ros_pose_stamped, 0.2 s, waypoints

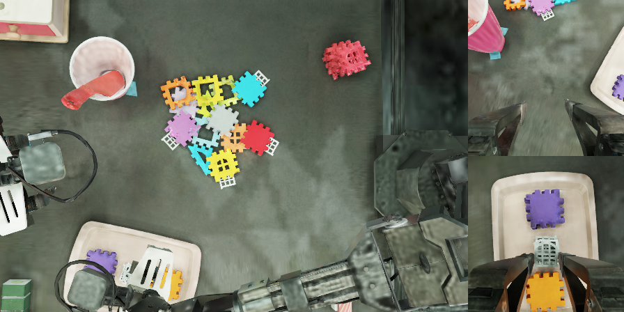R -162 66 51, 8 28 -96, 96 -29 0, 27. L 20 204 105, 11 -37 -92, -95 -30 1, 51. Camera 13 3 840, 4 -13 -99, 0 -99 13
right_pose: {position: {x: -0.1624, y: 0.0661, z: 0.0508}, orientation: {x: -0.795, y: -0.588, z: -0.118, w: 0.091}}
right_gripper: {position: 0.0271}
left_pose: {position: {x: 0.0197, y: 0.2039, z: 0.1049}, orientation: {x: 0.792, y: -0.578, z: 0.156, w: 0.118}}
left_gripper: {position: 0.0508}

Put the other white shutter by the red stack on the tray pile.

right_gripper: {position: 0.0396}
left_pose: {position: {x: 0.0213, y: 0.1968, z: 0.1022}, orientation: {x: 0.794, y: -0.576, z: 0.159, w: 0.115}}
